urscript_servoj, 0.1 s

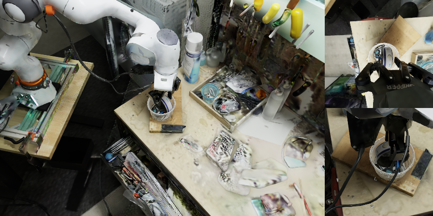R joints -7 19 1 -100 1 118 33, 636 -60 97, -4 1 -100, 64 76 -1, 55. Camera 791 -768 1068, -13 56 -82, 98 22 0
servoj([-0.1206, 0.3348, 0.0220, -1.7433, 0.0198, 2.0614, 0.5828])
rq_move(96)

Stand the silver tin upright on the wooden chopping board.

servoj([-0.1082, 0.3236, 0.0168, -1.7752, -0.0130, 2.1014, 0.5985])
rq_move(209)
